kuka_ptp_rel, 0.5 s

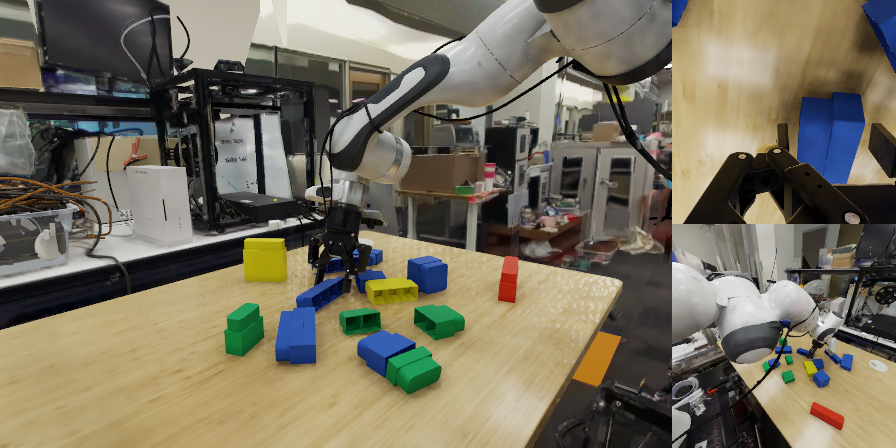R joints -20 75 33 -62 -16 124 -111, 715 67 21, -12 31 -94, -93 -37 0, 63. Camera 106 499 316, 79 -58 -21, -59 -81 -1

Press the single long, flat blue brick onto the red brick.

PTP_REL {A1 0.23, A2 0.19, A3 0.01, A4 0.73, A5 -0.02, A6 -0.91, A7 -0.06}
GRIP(0.1)
